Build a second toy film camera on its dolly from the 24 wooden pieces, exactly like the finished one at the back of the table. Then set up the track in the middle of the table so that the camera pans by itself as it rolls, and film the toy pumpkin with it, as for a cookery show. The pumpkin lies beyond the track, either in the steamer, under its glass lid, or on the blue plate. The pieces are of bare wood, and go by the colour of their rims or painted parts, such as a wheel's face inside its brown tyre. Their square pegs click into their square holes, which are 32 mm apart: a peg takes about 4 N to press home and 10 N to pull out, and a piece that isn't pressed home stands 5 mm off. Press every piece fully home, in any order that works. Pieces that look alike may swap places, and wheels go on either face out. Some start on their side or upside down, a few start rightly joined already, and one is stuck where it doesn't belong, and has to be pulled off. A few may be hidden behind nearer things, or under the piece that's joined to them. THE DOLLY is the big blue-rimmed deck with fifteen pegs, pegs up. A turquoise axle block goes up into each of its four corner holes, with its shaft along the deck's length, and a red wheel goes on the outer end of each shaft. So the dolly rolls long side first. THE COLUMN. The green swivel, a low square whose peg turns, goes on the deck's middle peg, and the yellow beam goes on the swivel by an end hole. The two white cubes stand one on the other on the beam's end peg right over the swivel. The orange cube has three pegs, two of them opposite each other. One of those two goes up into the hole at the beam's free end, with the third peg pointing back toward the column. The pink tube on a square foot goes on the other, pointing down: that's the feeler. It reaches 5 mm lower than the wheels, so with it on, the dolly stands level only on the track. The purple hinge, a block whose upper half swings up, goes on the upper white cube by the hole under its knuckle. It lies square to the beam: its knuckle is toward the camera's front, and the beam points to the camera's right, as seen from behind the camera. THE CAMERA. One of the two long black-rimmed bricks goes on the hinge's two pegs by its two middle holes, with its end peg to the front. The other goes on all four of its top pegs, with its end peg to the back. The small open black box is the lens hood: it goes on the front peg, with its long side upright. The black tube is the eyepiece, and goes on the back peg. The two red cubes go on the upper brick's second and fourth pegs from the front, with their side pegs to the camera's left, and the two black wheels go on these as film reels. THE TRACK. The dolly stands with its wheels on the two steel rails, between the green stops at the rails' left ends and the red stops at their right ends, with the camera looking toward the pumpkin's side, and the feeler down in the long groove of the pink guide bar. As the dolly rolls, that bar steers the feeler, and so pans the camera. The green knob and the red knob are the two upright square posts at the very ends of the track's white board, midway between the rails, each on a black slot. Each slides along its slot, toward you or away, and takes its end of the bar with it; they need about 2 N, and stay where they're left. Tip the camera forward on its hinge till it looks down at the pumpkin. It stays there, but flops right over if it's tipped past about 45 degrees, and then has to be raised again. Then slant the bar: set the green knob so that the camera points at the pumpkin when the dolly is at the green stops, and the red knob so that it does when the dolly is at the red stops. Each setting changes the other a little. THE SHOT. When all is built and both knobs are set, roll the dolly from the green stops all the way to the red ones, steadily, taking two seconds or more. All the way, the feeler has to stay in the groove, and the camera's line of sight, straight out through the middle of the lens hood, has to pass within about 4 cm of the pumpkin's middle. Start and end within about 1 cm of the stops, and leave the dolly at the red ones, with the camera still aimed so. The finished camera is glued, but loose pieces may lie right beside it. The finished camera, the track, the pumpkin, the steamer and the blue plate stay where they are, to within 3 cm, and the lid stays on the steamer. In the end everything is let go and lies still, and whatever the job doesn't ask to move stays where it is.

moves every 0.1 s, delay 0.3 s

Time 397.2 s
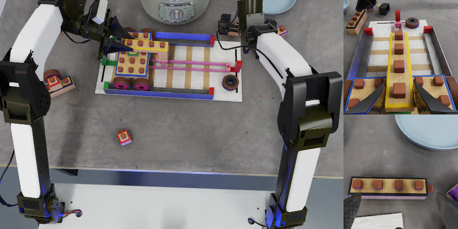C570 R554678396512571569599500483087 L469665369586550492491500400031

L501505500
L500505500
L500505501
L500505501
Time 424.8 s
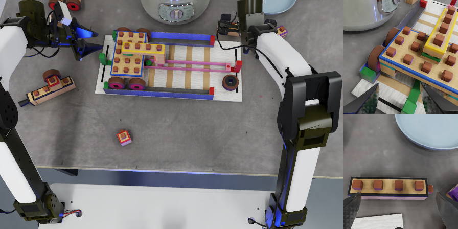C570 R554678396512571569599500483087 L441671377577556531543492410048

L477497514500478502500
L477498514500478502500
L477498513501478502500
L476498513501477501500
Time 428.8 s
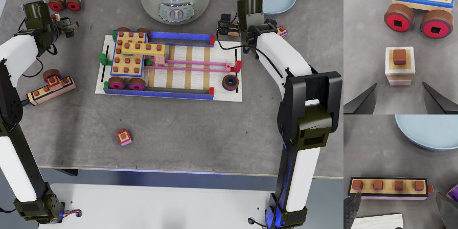C570 R554678396512571569599500483087 L401685400483571569597499524050

L500497501
L500497501
L500497501
L500498500
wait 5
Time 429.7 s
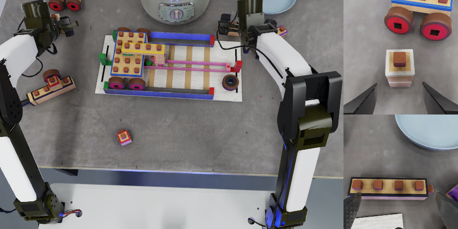C570 R554678396512571569599500483087 L400684400483570569597499524050

hold
R500502502 L499502503
R501505504 L499503505
R502510508 L498507510
R503513511 L497512513500500501500
R503514512 L496515513
R503513512 L495514513
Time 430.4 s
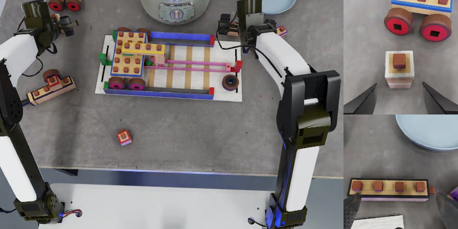C570 R554679397512571570599500483087 L400684401483570570597499524050

R502510511 L496511511
R501508509 L497509508
R500505505 L498506505
R501502502 L499504504
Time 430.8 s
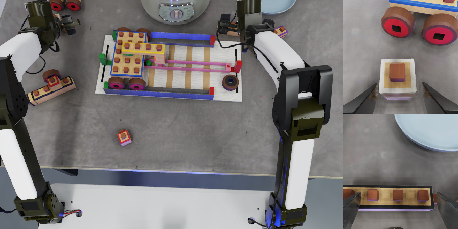C570 R555685401512571569599500483087 L400689406483570569597499525050

L499503502
L499503501
R500501500500500501460 L499503501500501500460
R500501500500500500460 L499503501500501500460
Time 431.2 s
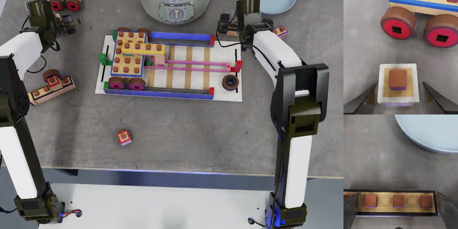C570 R556686403512571569599500483087 L399690407483570570597499525050

R500500500500501500460 L499504501500501501465
R501501500500501500460 L500504500499500501471
R501501500500501500460 L500504500499500501471
L499504500499500500471
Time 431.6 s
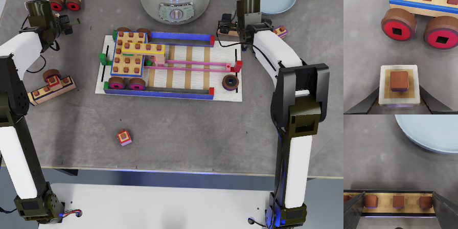C570 R556686403511571570599500483077 L399690407483569570597499524031

R501497499 L499501499
R501494498 L500499498
R501487496 L501491497
R501480495 L501483495
R501473495 L501477494
R501470495 L501477494
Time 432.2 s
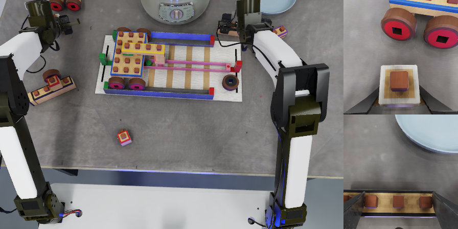C570 R556686403511571569599500483077 L399689407483570570597499524031

R501480496 L500488496
R501490498 L500497498
R500496499
R500496499
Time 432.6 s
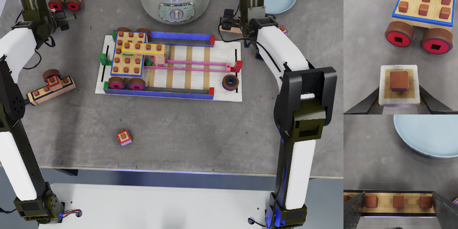C570 R556678401511571569599500483077 L399681405483569570597499524031

R500495500
R500495500
R500495500
R500496500
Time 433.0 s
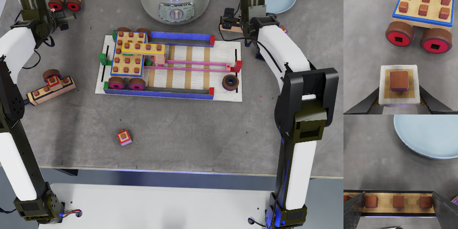C570 R556678401511572569599500483077 L399681405483570570597499524031

R500496500
R501496500
R501495500
R501495500
R501495500
R501495500
R501496500
R500496500
R500497500
R500497500
R500497500
R500497500
R500497500
R500497500
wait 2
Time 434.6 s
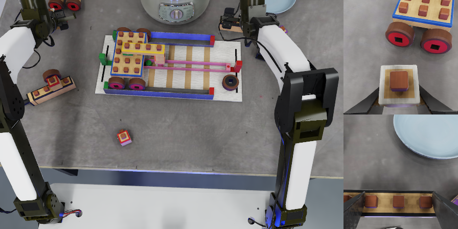C570 R556677401512571569598500483077 L399681405483570570597499524031

hold
R498497495500499500490
R497495489500498500490
R492492478500495500490
R489490471500493500490
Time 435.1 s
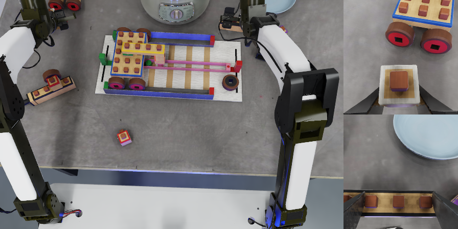C570 R556677401512571569598500483077 L399681405483570570597499524031

R489492479501494500490
R489492479501493500490
R489494472500492500490
R486491467500491501490
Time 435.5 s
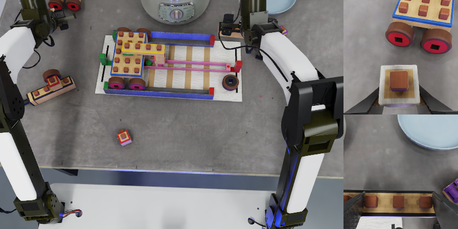C570 R554674393510572569599500486077 L399681405483570570597499524031

R489492480501494501490
R490495479500494500490
R489497471499492500490
R486494465500491500490
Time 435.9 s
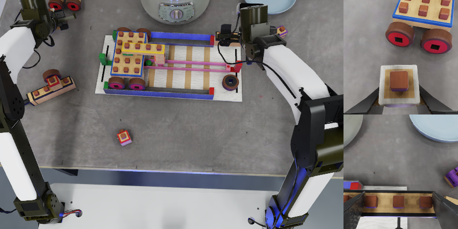C570 R549670381504571570600500495077 L399681405483570570597499524031

R489495478500493500490
R490497479500493500490
R489500471499492500490
R485498464499491501490
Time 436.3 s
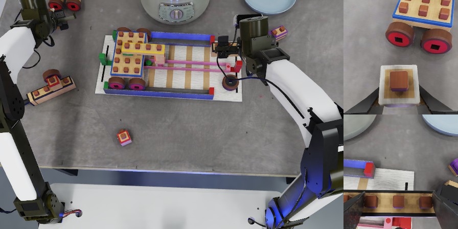C570 R545667371498571570600500503077 L399681405483570570597499524031

R489498477500494501490
R490501476500494500490
R489504470499492500490
R486502465499491500490
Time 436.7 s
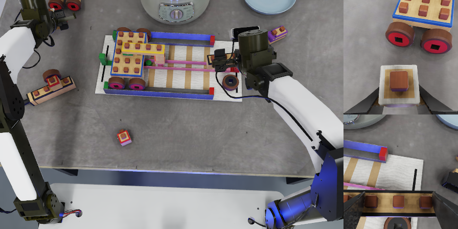C570 R541666360493572569599500511077 L399681405483570570597499524031

R490501477500494500490
R490504476499494500490
R489507470499493500490
R487507464500491500490
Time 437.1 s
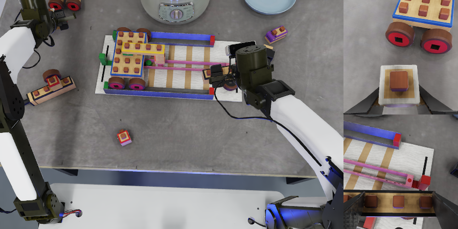C570 R537666350487572568598500518077 L399681405483570570597499524031

R491505476500494500490
R491505478500494500490
R489508472500493500490
R488510465500492500490
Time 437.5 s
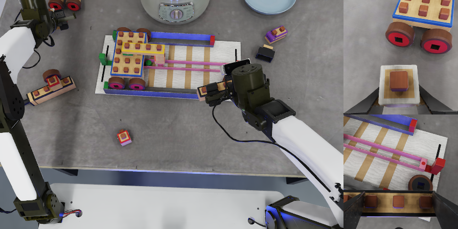C570 R533668338482572567596500526077 L399681405483570570597499524031

R492506478500495500490
R493507479500496500490
R491511472500495500490
R488513466499493500490
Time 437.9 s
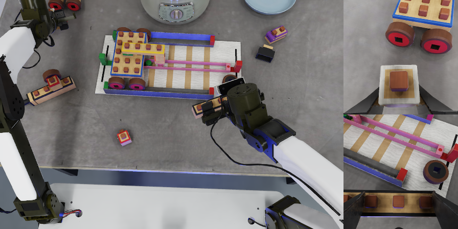C570 R529671327476573565594500535077 L399681405483570570597499524031

R493507480500496501490
R495509483500497501490
R495512482500497500490
R493512481499496500490
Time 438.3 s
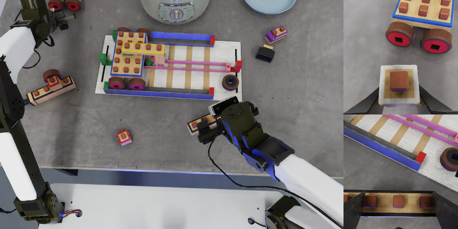C570 R525674317472573562591499542077 L399681405483570570597499524031

R496506490
R498507494
R498509496501499501490
R498510495
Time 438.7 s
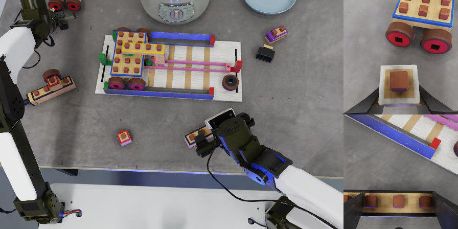C570 R522678310469574560589499546077 L399681405483570570597499524031

R498506497
R499505499
R499507501
R500508500
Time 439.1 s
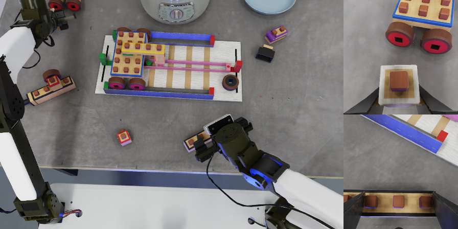C570 R522682308468574560588500547077 L399681405483570570597499524031

R500505500
R500504501
R499505501
R500503500
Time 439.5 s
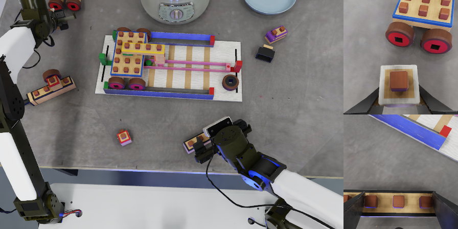C570 R522684308468573560588500547077 L399681405483570570597499524031

hold
hold
hold
hold
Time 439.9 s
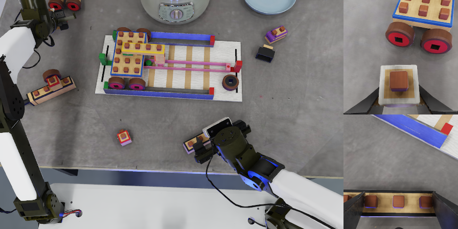C570 R522686308468573560588500547077 L399681405483570570597499524031

R500501500500500500514 L503498498
R499500500500500500512 L506496497500501500490
R500500500500500500509 L514492492500502500490
L521488488500503500490
L527485485500504500490
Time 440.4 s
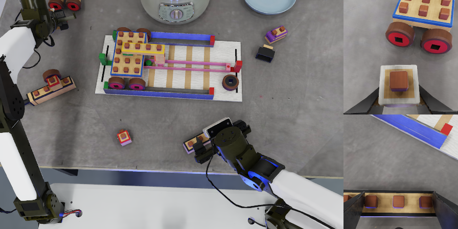C570 R522685308468573560588500547082 L399681405483570570597499524031

R501500499 L530486483500504500490
R502497496 L531487481500504500490
R504495494 L531486481499504500490
R506491491 L531485481499504500490
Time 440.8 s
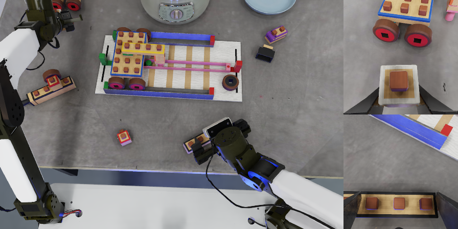C570 R522685308468573561588500547087 L407677400486570570598499520031

R508488489 L530486480499504500490
R513489495498503499500 L530487480499504500490
R518491502497506498500 L530487480499504500490
R521495514496509498500 L528487481499504500490
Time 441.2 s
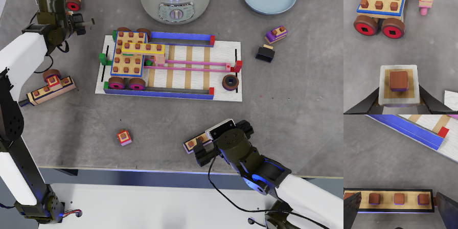C570 R523682306467572561588500547087 L419672393490570570599499514031

R522497523495510499500 L527487482499503500490
R516500519496507499500 L518491487500502500490
R514501520496506500500 L516493487500502500490
R516502525496508500500 L516493487499502500490
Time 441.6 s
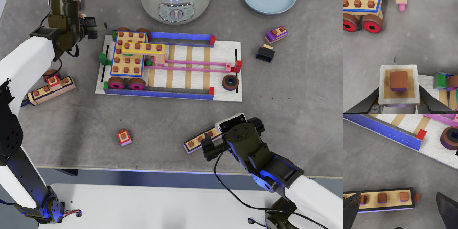C570 R530677310474574563593500538087 L431667386495571570600500508031

R518501530497509500500 L519490486499502500490
R510500519498505500500 L513492490
R510500520498505501482 L512492491500501500490
R514501526497508501482 L514491489500502500490
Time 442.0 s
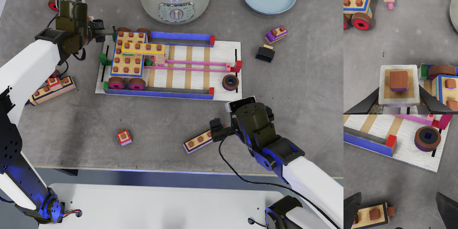C570 R538678319483577562597501525087 L438664382497572570600500505031

R518501531496510500490 L520488487500503500490
R511500520498506500500 L513491491
R511502519497506501500 L512492491500501500490
R515503525496508501500 L514489490500501500490
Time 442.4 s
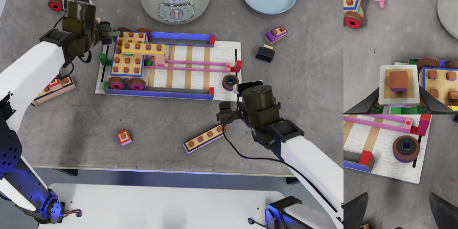C570 R544678329490579561599502514070 L444661378499572569600500502031

R519502530496511500500 L520486487501503499490
R511503517497507500500 L513490491
R513503517496507500500 L511491492
R517503524495509500500 L514492489499501500490
